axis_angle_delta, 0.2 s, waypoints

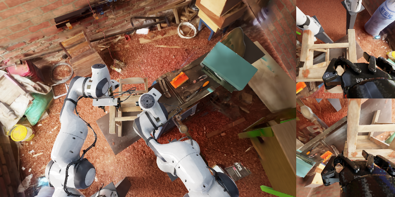R 361 -307 323, 20 -12 -97, 50 87 0, 75. L 452 -86 322, -41 23 -88, 50 87 0, 77. Camera 106 -148 1389, 25 -16 -95, -54 -84 0

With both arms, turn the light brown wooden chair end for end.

right position: 0.3 0.0 -1.3; rotation: 0.76 -0.51 0.39 0.2
left position: 0.6 -0.2 -1.4; rotation: 0.64 -0.38 -0.67 0.1; gripper: 7.7
